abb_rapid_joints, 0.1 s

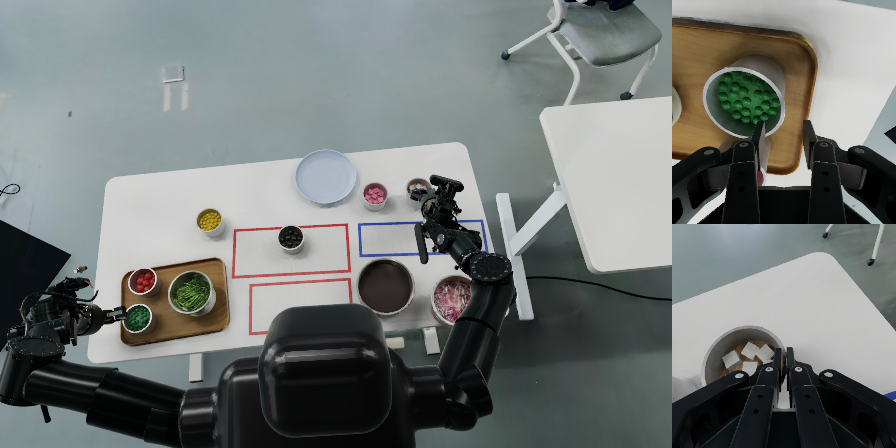R joints 64 -25 -5 44 -50 2 -23, 584 -356 91, 69 -17 -70, -33 -94 -11, 7. L joints -84 70 55 -65 62 -30 -28, 271 540 102, 22 -7 -97, -18 98 -11, 34. Camera -36 -47 1313, 40 -1 -91, -7 -100 -2
T_ROB_R: MoveAbsJ [63.7,-24.7,-5.1,44.5,-50.2,2.2,-22.9], vmax, fine, tool0;
T_ROB_R: g_MoveTo 6.9;
T_ROB_L: MoveAbsJ [-84.0,70.4,55.4,-64.6,61.9,-30.4,-27.5], vmax, fine, tool0;
T_ROB_L: g_MoveTo 34.3;

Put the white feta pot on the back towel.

T_ROB_R: MoveAbsJ [65.7,-28.6,-5.5,51.8,-50.9,2.5,-24.1], vmax, fine, tool0;
T_ROB_R: g_MoveTo 0.0;
T_ROB_L: g_MoveTo 36.0;
